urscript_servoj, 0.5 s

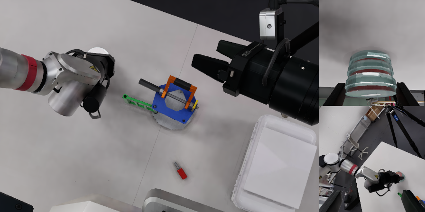R joints -57 -67 35 -116 -115 35 -86, 365 -5 461, 16 94 -31, 62 -34 -71, 87. L joints -70 55 -107 -88 14 44 147, 383 282 52, 49 13 -86, -25 97 0, 72. Camera 165 19 1067, 15 5 -99, 33 -94 0
servoj([-0.9972, -1.1636, 0.6127, -2.0293, -2.0026, 0.6080, -1.4948]) # right
rq_move(4) # right
servoj([-1.2242, 0.9528, -1.8630, -1.5276, 0.2381, 0.7740, 2.5645]) # left
rq_move(48) # left

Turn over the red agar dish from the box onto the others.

rq_move(0) # right
servoj([-1.2215, 0.9452, -1.8623, -1.5143, 0.2372, 0.7663, 2.5635]) # left
rq_move(85) # left
